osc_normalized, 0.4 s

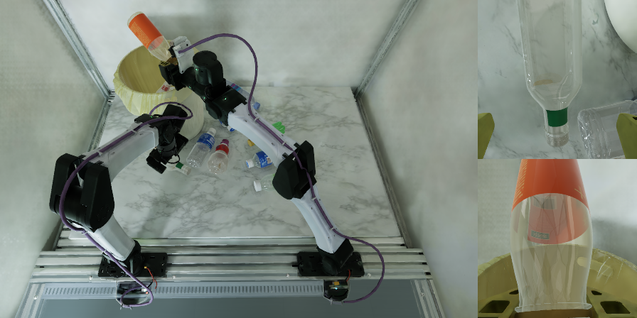R 505 183 364, 69 72 0, 72 -69 1, 36. L 343 220 99, 24 17 -96, 83 -54 12, 88. Camera -110 -9 851, 51 -1 -86, -1 -100 1

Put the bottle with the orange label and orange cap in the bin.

[0.006, -0.004, -0.004, 0.004, -0.009, -0.008, 1.00, 0.000, 0.000, 0.000, 0.000, 0.000, 0.000, -0.89]
